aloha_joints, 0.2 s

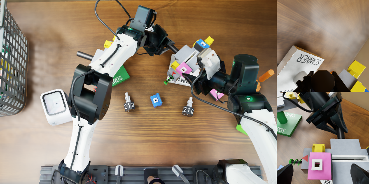R joints 3 70 43 -12 -34 -26, 340 -142 190, 62 58 -52, 70 -72 2, 73. L joints -25 135 109 -29 34 -71, 484 -81 93, 21 -71 -67, 48 -52 70, 20. Camera 30 32 906, 30 1 -95, 0 -100 -1
[-0.436, 2.353, 1.901, -0.508, 0.587, -1.246, 0.20, 0.044, 1.225, 0.753, -0.203, -0.588, -0.445, 0.71]

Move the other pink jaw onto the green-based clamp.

[-0.436, 2.353, 1.901, -0.508, 0.587, -1.246, 0.14, 0.073, 1.286, 0.719, -0.120, -0.570, -0.427, 0.72]
